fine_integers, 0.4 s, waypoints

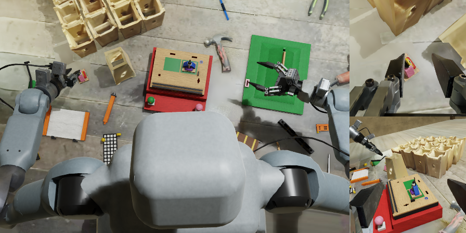R 369 -270 296, 43 88 -19, 89 -45 -9, 80. L 447 395 135, 59 -25 -77, -26 -96 11, 34. Camera 13 18 1544, 17 -1 -99, -3 -100 0
36895,-26999,29570,-17313,-9803,-13445,8023,44666,39499,13544,27678,-3073,9703,3363

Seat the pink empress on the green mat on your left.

36884,-27002,29560,-17316,-9811,-13439,7987,42475,38394,11941,30082,3791,8964,3452
